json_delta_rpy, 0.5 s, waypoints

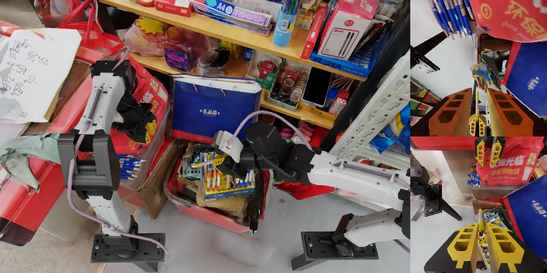R 200 48 181, 25 77 -59, 95 -30 0, 11. L 287 249 169, -18 -30 -94, 93 -36 -6, 22. Camera -158 87 959, 49 0 -87, -1 -100 0

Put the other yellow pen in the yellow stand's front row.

{"right": {"position": {"x": -3.8, "y": -24.4, "z": -4.4}, "rotation": {"roll": -24.8, "pitch": 16.7, "yaw": 21.3}, "grip": 0.00}, "left": {"position": {"x": 4.4, "y": 13.0, "z": 6.3}, "rotation": {"roll": 0.4, "pitch": -1.6, "yaw": -1.6}, "grip": 0.24}}
